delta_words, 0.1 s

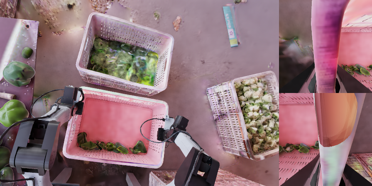R 331 967 -53, -2 100 0, 99 2 -14, 30. L -149 976 102, 3 98 19, 99 0 -13, 30. Camera 850, 20 96 18, 98 -20 0

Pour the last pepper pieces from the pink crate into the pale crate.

R left 3 near 5 tipnear 1 close 4 L left 2 down 3 near 9 tipnear 2 cw 1 close 4
